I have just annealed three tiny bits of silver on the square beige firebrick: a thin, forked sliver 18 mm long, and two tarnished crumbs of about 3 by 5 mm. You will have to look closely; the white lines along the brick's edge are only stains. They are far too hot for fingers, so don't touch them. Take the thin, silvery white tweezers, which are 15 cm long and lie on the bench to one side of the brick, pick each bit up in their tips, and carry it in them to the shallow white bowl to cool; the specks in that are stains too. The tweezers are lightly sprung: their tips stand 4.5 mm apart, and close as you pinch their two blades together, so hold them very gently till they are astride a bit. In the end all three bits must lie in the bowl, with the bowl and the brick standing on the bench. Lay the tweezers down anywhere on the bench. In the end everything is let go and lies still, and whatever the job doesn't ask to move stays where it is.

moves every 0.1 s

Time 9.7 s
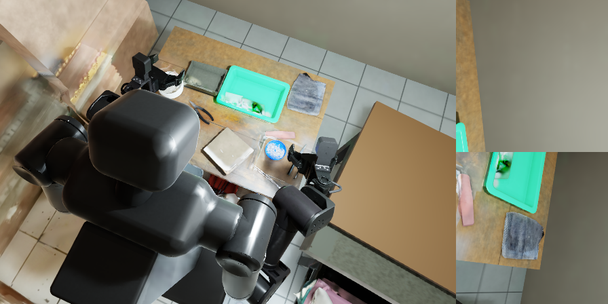C574 R564729324509560580599502487108e513719221 L450724400552525581584499446107e385722279

R499502499499499500460
R497503498497497500460
R491511493491491501460
R486516490487486501465
R484520487483482499478
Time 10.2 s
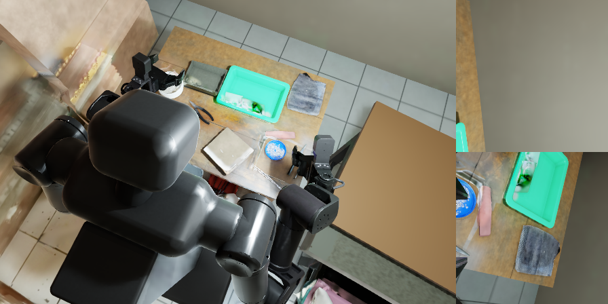C574 R561732322500568573600502498058e521717218 L450724400552525581584499446107e385722279

R482522485482481498488e556474485
R481523485481480497500
R482523484481480496500
R481522485482480495500
R482522485482480494500
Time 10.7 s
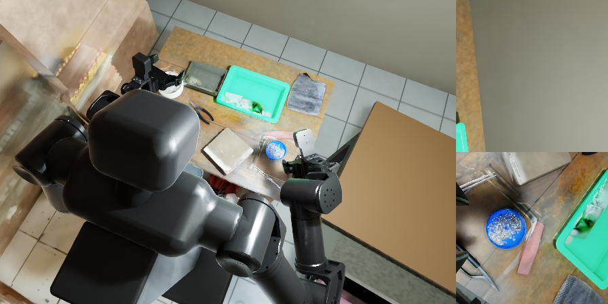C574 R551744314483590541594501535046e550702217 L450724400552525581584499446107e385722279

R481522485483479492500
R482521486484479491500
R482521486484480490500
R484520486485480488500
R485518488488480488500
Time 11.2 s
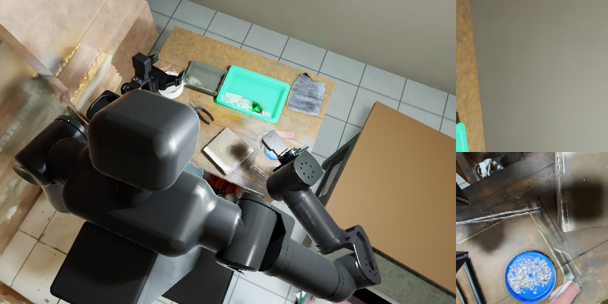C574 R543754306489599512578501563046e568689229 L450724400552525581584499446107e385722279

R487516490489482489500
R492510494493488492500
R495506497496494495500e492515509
R495505497498498498500e492513502
R496505497
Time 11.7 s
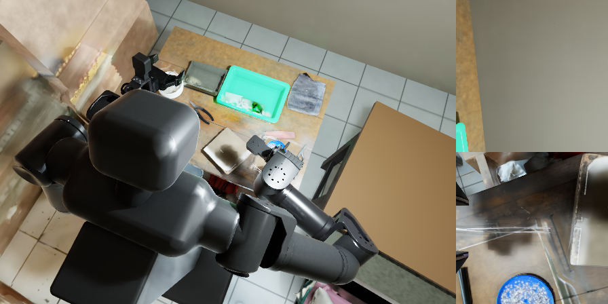C574 R539759303500600500565500576046e570691239 L450724400552525581584499446107e385722279

R499502499
hold
hold
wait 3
R499506500500500500474
R499511501500500500474
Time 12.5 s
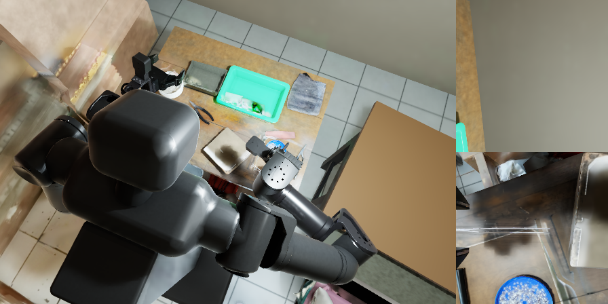C574 R539761304500600500565500576032e569692239 L450724400552525581584499446107e385722279

R497527503500500501483
R496539506
R496536501
R498526500e481519491
R500516500e485514491
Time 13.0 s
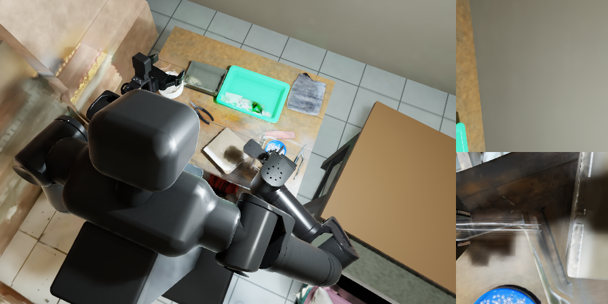C574 R537774306500600501564499577022e562700236 L450724400552525581584499446107e385722279

R499512497
R500505499
R500502500
hold
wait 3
R501500500501501500495
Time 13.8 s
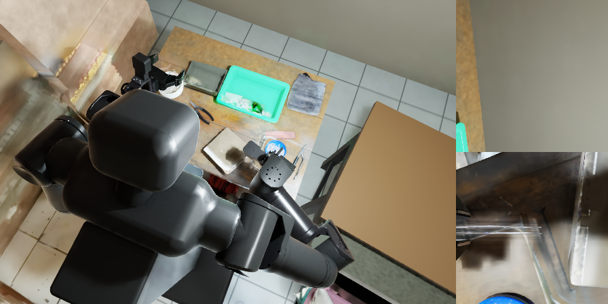C574 R537777305499600501565500576021e560702235 L450724400552525581584499446107e385722279

R501500500501500500495
R499500500500500500494
R500500500500500500494
R501500501500500500494
R501500501500500500495
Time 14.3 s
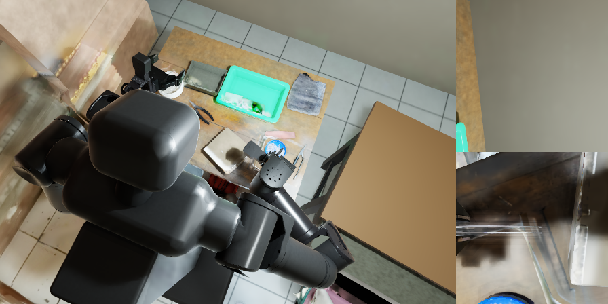C574 R537777305499600501565500576013e559702235 L450724400552525581584499446107e385722279

R501500500500500500495
R500500500500500500495
R500500500500500500495
R500500500500500500495
R500500500500500500495
R500500500500500500495
R500500500500500500507
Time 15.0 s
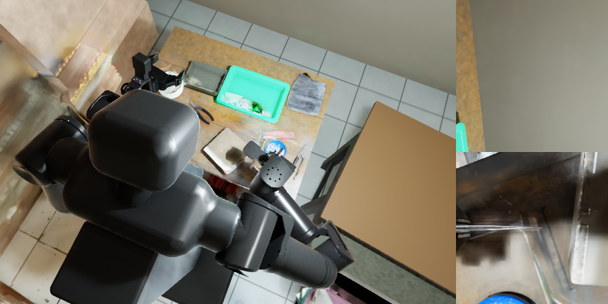C574 R537777306499600501565500576006e559702235 L450724400552525581584499446107e385722279

hold
hold
hold
R500500500500500500514
hold
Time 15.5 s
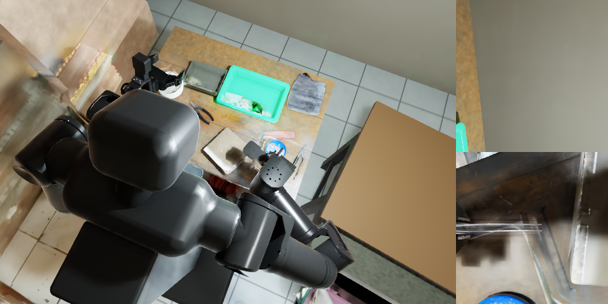C574 R537777306499600501565500576013e559702235 L450724400552525581584499446107e385722279

R500500500500500500496
R500500500500500500494
R500500500500500500495
hold
hold
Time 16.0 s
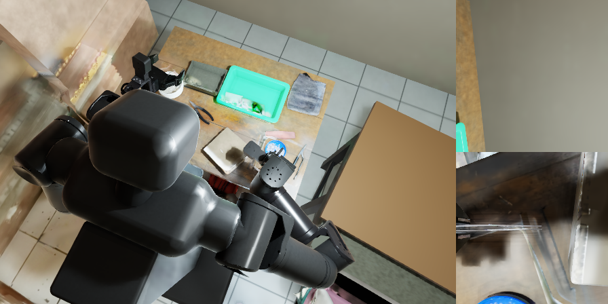C574 R537777306499600501565500576008e559702235 L450724400552525581584499446107e385722279

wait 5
R500500500500500500495
R500500500500500500495
R500500500500500500495
R500500500500500500495
R500500500500500500495
R500500500500500500506
hold
hold
hold
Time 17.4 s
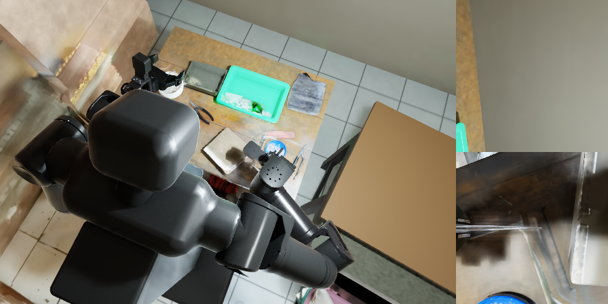C574 R537777306499600501565500576006e559702235 L450724400552525581584499446107e385722279

R500500500500500500514
hold
hold
R500500500500500500493
R500500500500500500492
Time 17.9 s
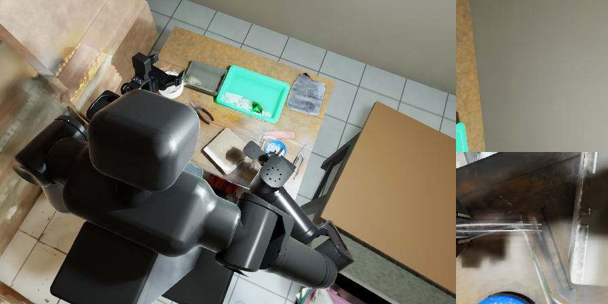C574 R537777306499600501565500576014e559702235 L450724400552525581584499446107e385722279

R500500500500500500493
hold
hold
hold
hold
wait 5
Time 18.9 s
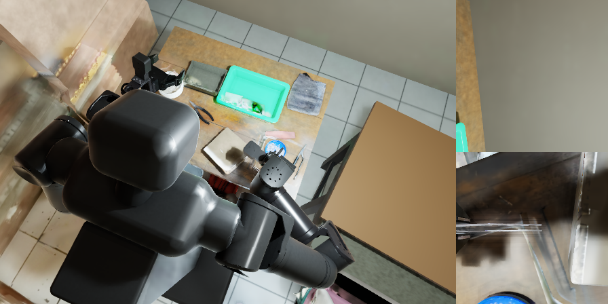C574 R537777306499600501565500576009e559702235 L450724400552525581584499446107e385722279

R500500500500500500495
R500500500500500500495
R500500500500500500495
R500500500500500500495
R500500500500500500495
R500500500500500500505
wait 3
R500500500500500500514
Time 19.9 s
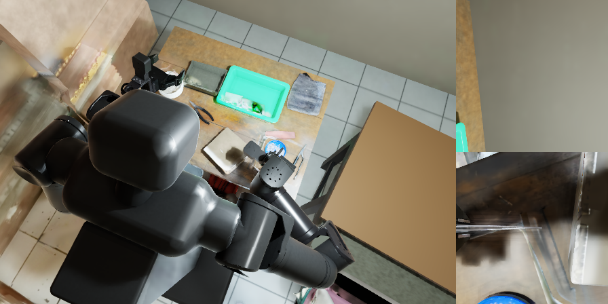C574 R537777306499600501565500576006e559702235 L450724400552525581584499446107e385722279

hold
hold
R500500500500500500493
R500500500500500500492
R500500500500500500493
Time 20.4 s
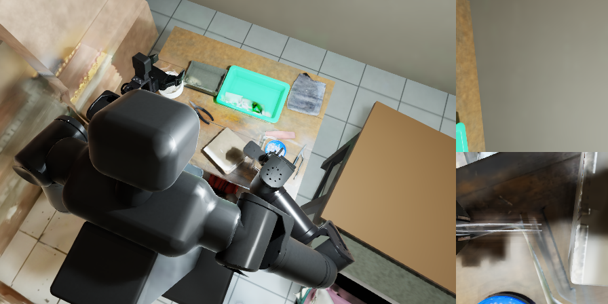C574 R537777306499600501565500576012e559702235 L450724400552525581584499446107e385722279

hold
hold
hold
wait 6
R500494500
R500489500
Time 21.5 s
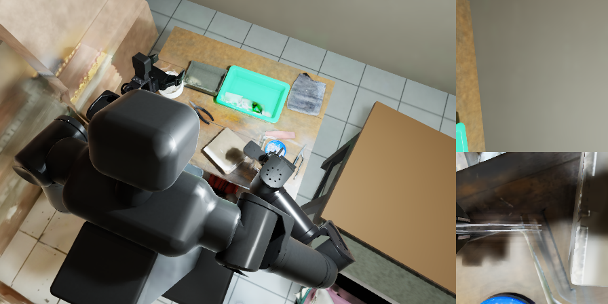C574 R537776305499600500565500576009e560701235 L450724400552525581584499446107e385722279

R501476504499496498500
R501467507498492497500
R503474519500482497500e514488516
R503486526500473497500e510490513
R501494529499469496500
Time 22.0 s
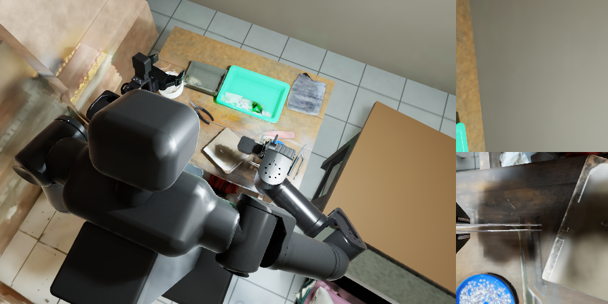C574 R536766312503600498539501592009e566696242 L450724400552525581584499446107e385722279

R499495533500467496500
R495496535500466497500
R492496536500467497500
R487495536501467496500
R484495536502466496500
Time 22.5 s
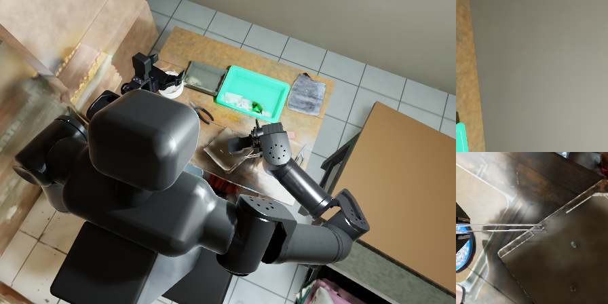C574 R531765328509600502478500598009e568694255 L450724400552525581584499446107e385722279

R480496535502466497500
R477496534502466497500
R473495532502466497500
R471495531502466497500
R469495529503466498500
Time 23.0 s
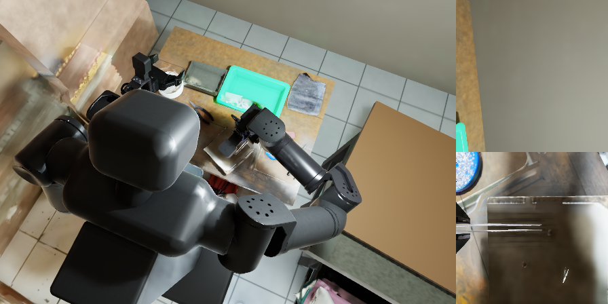C574 R517763343509599511425500566009e565693272 L450724400552525581584499446107e385722279

R467495526503466498500
R465496522503466498500
R463496520504466498500
R462496515504466499500
R461495512503466499500
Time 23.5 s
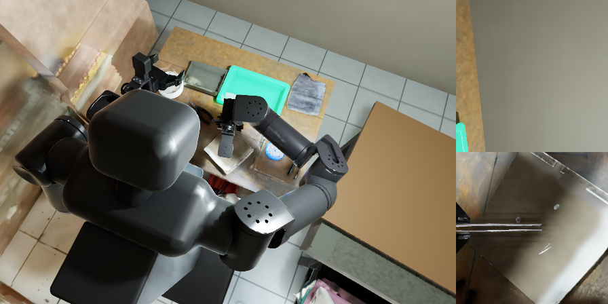C574 R498762352501598520400499509009e557689289 L450724400552525581584499446107e385722279

R462495509503466499500
R462495507504466499500
R465497502504468500500
R466498499503469500500
R478501499502479500500
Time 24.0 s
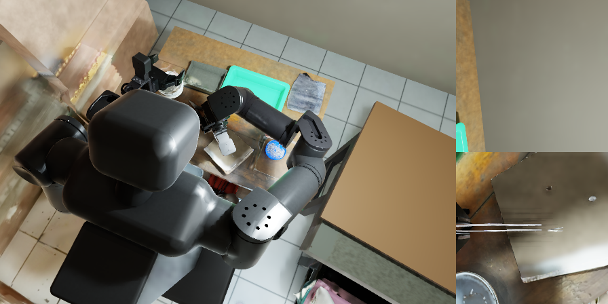C574 R480761353488597522411499454009e549684302 L450724400552525581584499446107e385722279

R487502500501487500500
R496505500500495499500
R498505501
R500504500
R500503499
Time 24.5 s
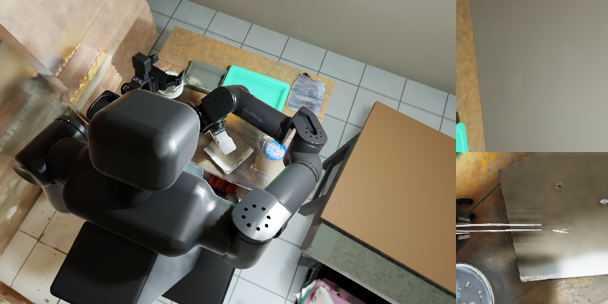C574 R478763353487597522415500447009e546684304 L450724400552525581584499446107e385722279

R499502499
hold
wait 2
R499501499500499501500
R498502499
R498504498500498500500
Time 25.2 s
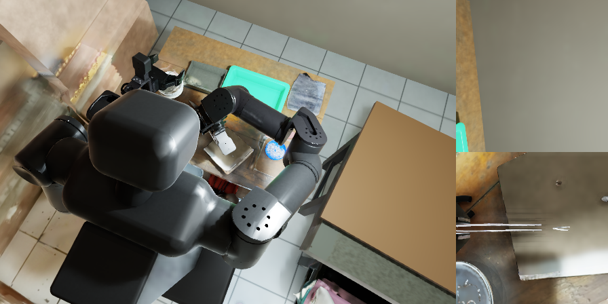C574 R477763352486597522416500446009e546684304 L450724400552525581584499446107e385722279

R498505497
R500503495
R502502494
R505501493
R506501492
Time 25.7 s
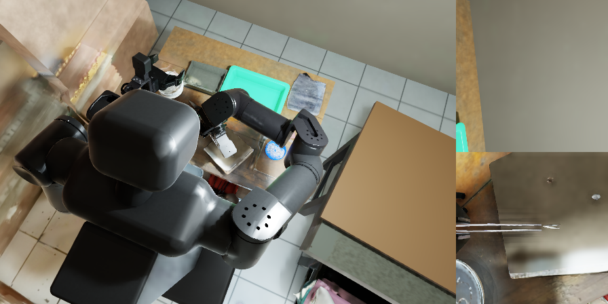C574 R478765350486597522416500445009e547685303 L450724400552525581584499446107e385722279

R505500493
R503500494
R502502497
R501503498
R501502499
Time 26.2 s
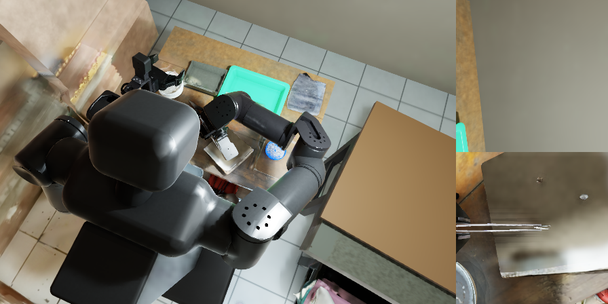C574 R479765348486597522416500445009e549685301 L450724400552525581584499446107e385722279

hold
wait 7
R500500499
R500501498
hold
hold
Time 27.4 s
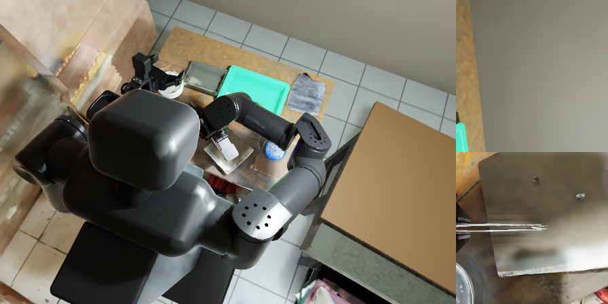C574 R479766347485597522416500445009e549686301 L450724400552525581584499446107e385722279

hold
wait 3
R500501500500499500495
R500501500500499500495
R500500500500500500495
R500500500500500500495
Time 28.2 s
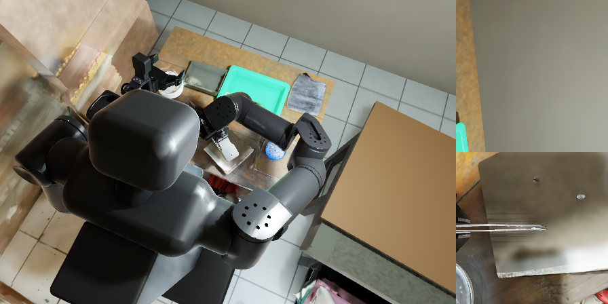C574 R479766348486597522416500445007e549686301 L450724400552525581584499446107e385722279

R500500500500500500495
R500500500500500500508
hold
hold
hold
R500495501
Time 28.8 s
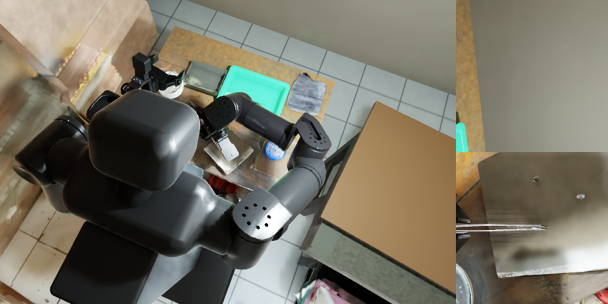C574 R479766347486597521416500445008e549686301 L450724400552525581584499446107e385722279

R500491503500502500500
R501489511498513499500
R501489518497522498500
R501496521495529498500
R502504520493533499500
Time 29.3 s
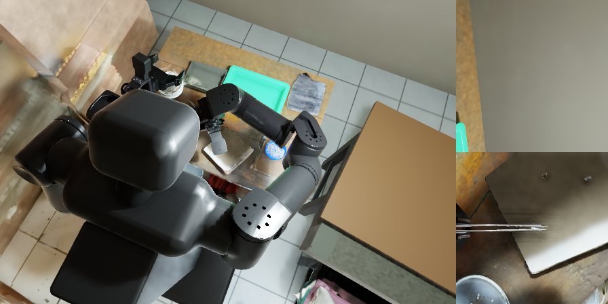C574 R480762353494598520404501471008e546686303 L450724400552525581584499446107e385722279

R503507517492534500500
R504507514492534501500
R503507509492535502500
R503507506493535502500
R501507501493534504500
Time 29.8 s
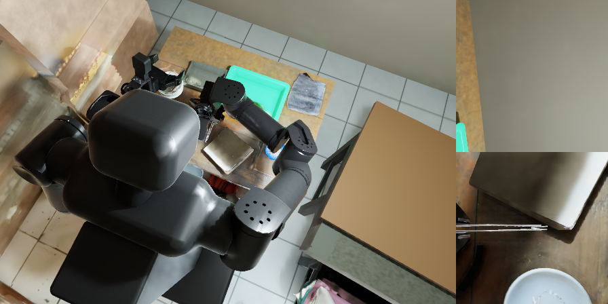C574 R483765360503600506408500539008e541694300 L450724400552525581584499446107e385722279

R500506499493534505500
R499506495493535506500
R497507492494535506500
R494508489495533507500
R492508488495532507500e497515483
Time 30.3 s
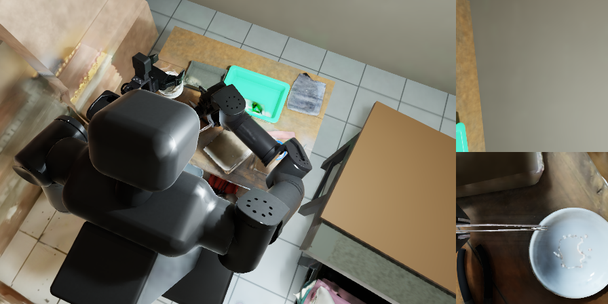C574 R483769358493600496449499586008e538704292 L450724400552525581584499446107e385722279

R493510490496523507500e499509488
R494511492497513507500
R497512495497506506500
R499510498498503505500
R501507500499501503500
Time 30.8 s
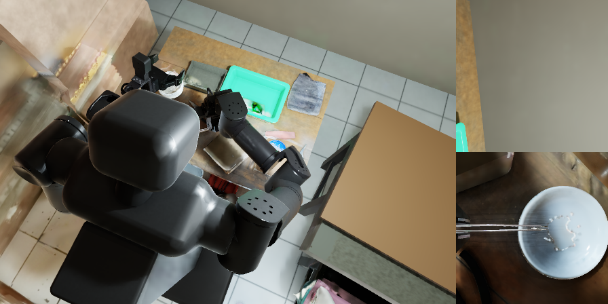C574 R480773355482598494465499594008e538707288 L450724400552525581584499446107e385722279

R501504500
R501502500e504496503
Re504496503
hold
hold
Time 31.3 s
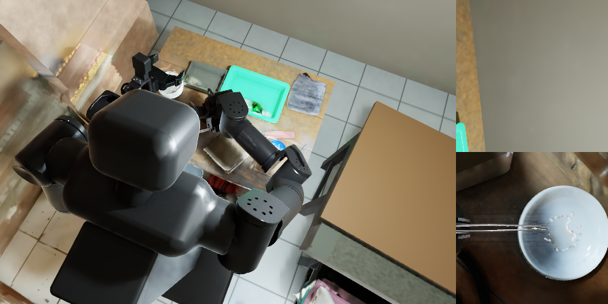C574 R480774355481598494465499594008e539706289 L450724400552525581584499446107e385722279

hold
R501500500500500500514
hold
R500500500500500500496
R499500500500500500492
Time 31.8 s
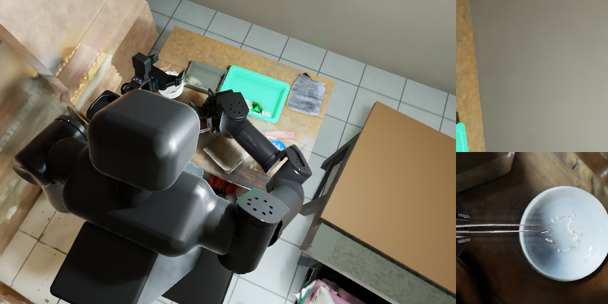C574 R481774355481598494465500594013e539706289 L450724400552525581584499446107e385722279

R500500500500500500494
hold
hold
hold
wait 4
R500500500500500500495
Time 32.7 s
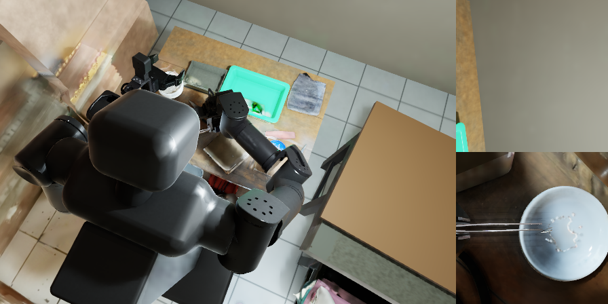C574 R481774355481598494465500594008e539706289 L450724400552525581584499446107e385722279

R500500500500500500495
R500500500500500500495
R500500500500500500495
R500500500500500500495
R500500500500500500505
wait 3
R500500500500500500514
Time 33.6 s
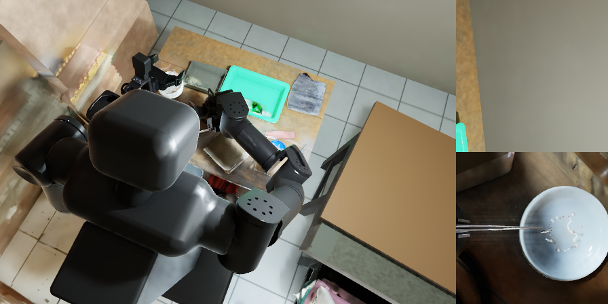C574 R481774355481598494465500594008e539706289 L450724400552525581584499446107e385722279

hold
hold
R500500500500500500493
R500500500500500500492
R500500500500500500493
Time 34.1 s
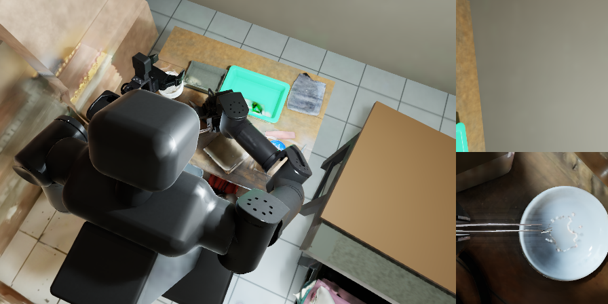C574 R481774355481598494465500594011e539706289 L450724400552525581584499446107e385722279

hold
hold
hold
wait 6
R501494501501499497500
R502488501502499494500
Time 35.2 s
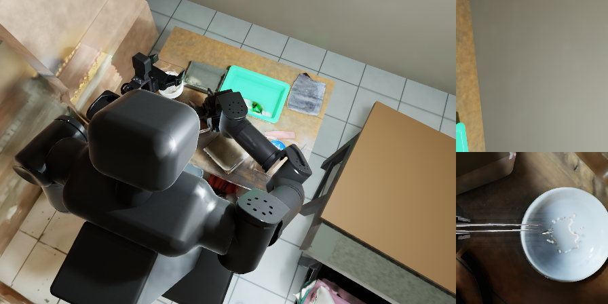C574 R481773355484599494465500594009e539705290 L450724400552525581584499446107e385722279

R505480506505491490500
R509476509506483487500
R515481514507474489500
R517489516506468492500e516469521
R520494515505467493500e516469519
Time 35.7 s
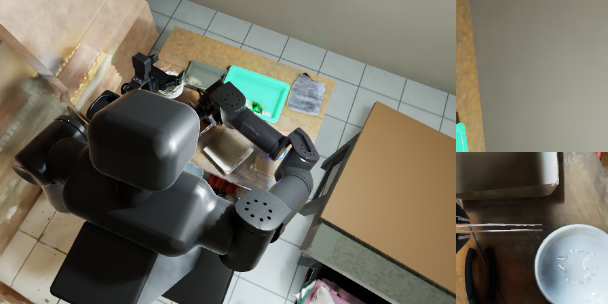C574 R486765360501600502429499571009e544696297 L450724400552525581584499446107e385722279

R518493514506467493500
R515494509507467495500
R513494507507467496500
R513494503508467496500
R511494500508467497500
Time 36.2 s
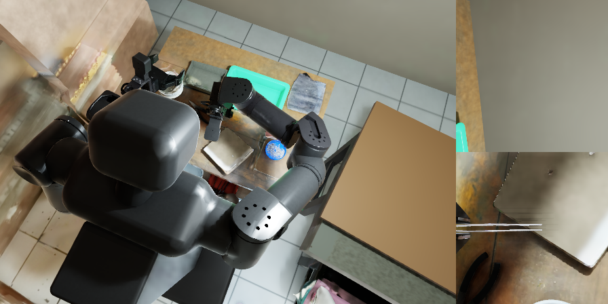C574 R491762363501599517401498517009e549684302 L450724400552525581584499446107e385722279

R510495495507468498500
R509495494507470499500
R507499494505479499500
R506502495503488499500
R502505497502494500500
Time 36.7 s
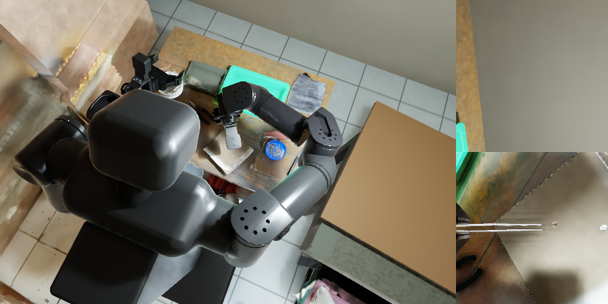C574 R494762360494597525402500478009e554678301 L450724400552525581584499446107e385722279

R502506499
R500504499
R500504499
R500502499
R500502499
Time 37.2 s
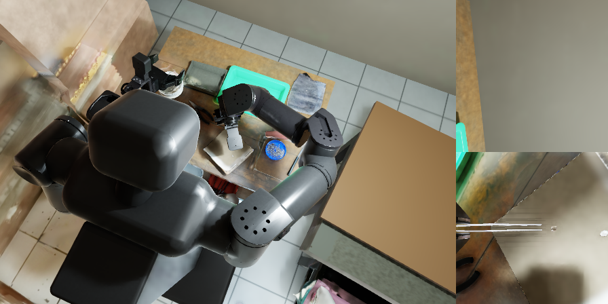C574 R494763360494596526403500477009e555678301 L450724400552525581584499446107e385722279

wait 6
R500502500
R500503500
R499504500
R499502498
R500501496
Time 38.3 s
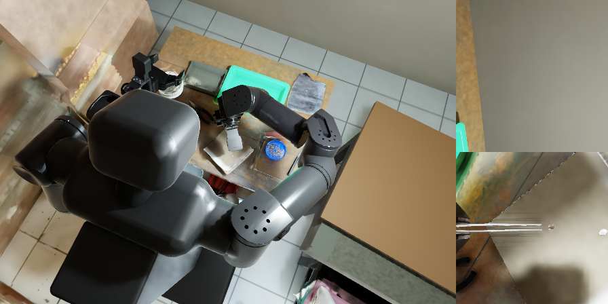C574 R494765360494596526403500477009e555679300 L450724400552525581584499446107e385722279

R502500493
R503500492
R502500493
R501500495
R501502497
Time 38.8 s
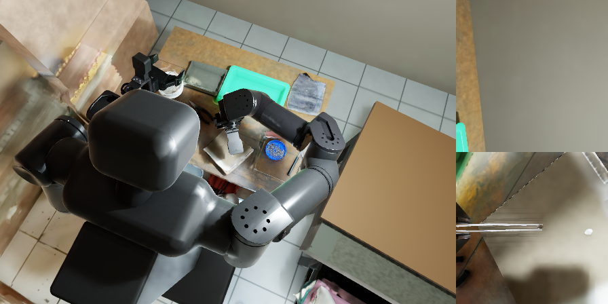C574 R495765357494596526403500477009e556680299 L450724400552525581584499446107e385722279

R501503498
R501502499
hold
hold
hold
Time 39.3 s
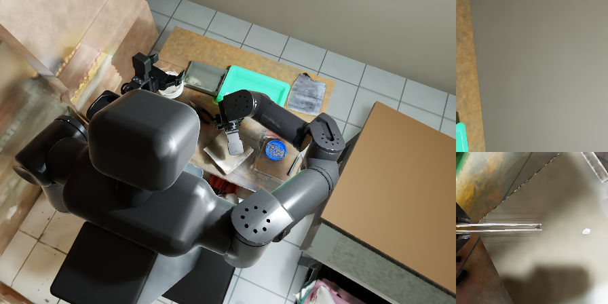C574 R495765357494596526403500477009e556680298 L450724400552525581584499446107e385722279

R501500500499500500495
R500500500499500500495
R499499501500500500495
R499499501500500500495
R499499501500500500495
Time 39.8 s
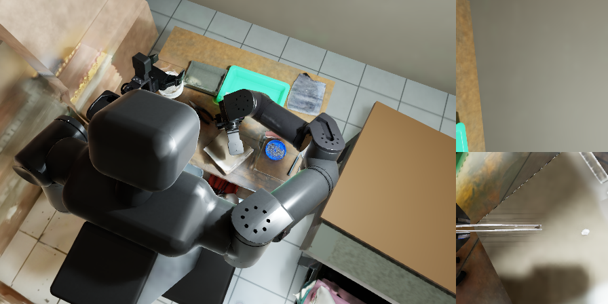C574 R495766357494597525403500477007e556680298 L450724400552525581584499446107e385722279

R499499500500500500507
hold
hold
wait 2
R500496501500501500500
R500492502500502499500
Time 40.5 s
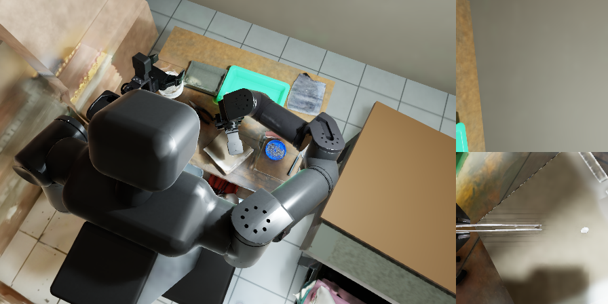C574 R495765357494597525402500478008e556680299 L450724400552525581584499446107e385722279

R497490506498510499500
R494490509495518500500
R491498510493525501500
R491506509492530501500
R489511504491532502500
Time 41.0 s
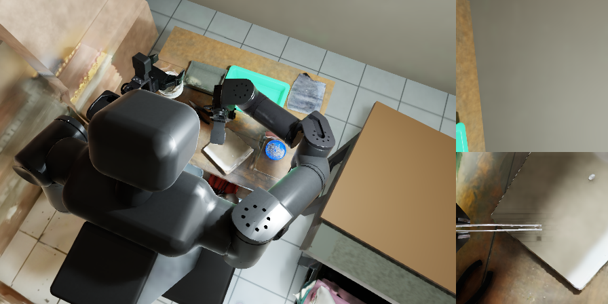C574 R493763361503599515402500519008e550684301 L450724400552525581584499446107e385722279

R488510502490532503500
R487510498491532505500
R486509496492532505500
R485510491492531506500
R481509490493531507500
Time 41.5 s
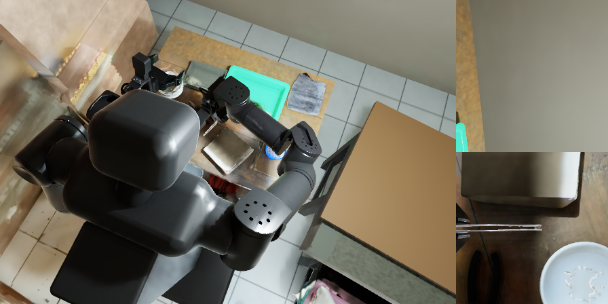C574 R488766361501600500425501566008e544693299 L450724400552525581584499446107e385722279

R481510487494529508500
R479511486494527509500
R484512489495518508500
R489513493496510507500
R495512497497505506500
